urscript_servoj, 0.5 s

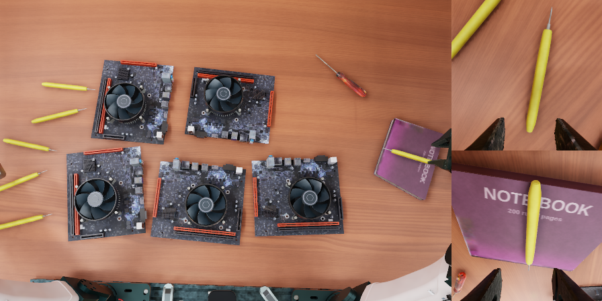R joints -39 119 93 -67 -17 63, 327 -450 86, 15 27 -95, -97 23 -8, 35. L joints 56 110 76 -58 18 114, 230 505 71, 24 -20 -95, -83 -55 -10, 34. Camera 148 1 863, 21 0 -98, 4 -100 1
servoj([-0.6773, 2.0689, 1.6168, -1.1746, -0.3024, 1.1000]) # right
rq_move(157) # right
servoj([0.9714, 1.9186, 1.3259, -1.0057, 0.3089, 1.9924]) # left
rq_move(159) # left

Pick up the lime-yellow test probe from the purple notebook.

servoj([-0.6831, 2.0823, 1.6365, -1.1743, -0.3114, 1.1153]) # right
rq_move(159) # right
